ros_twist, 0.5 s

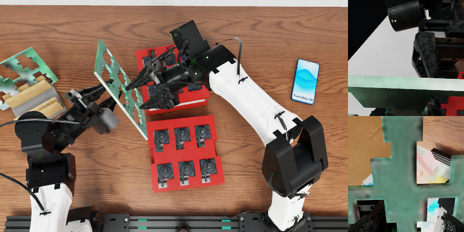R 301 118 252, -32 88 -35, -49 -47 -74, 56. L 297 162 312, 71 -70 -3, -49 -46 -74, 27. Camera 31 31 903, 32 0 -95, -1 -100 0

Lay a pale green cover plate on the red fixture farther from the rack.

right_twist: {linear: {x: -0.005, y: 0.018, z: -0.009}, angular: {x: 0.00, y: 0.00, z: 0.00}}
right_gripper: {position: 0.055}
left_twist: {linear: {x: 0.000, y: 0.000, z: 0.000}, angular: {x: 0.00, y: 0.00, z: 0.00}}
left_gripper: {position: 0.000}
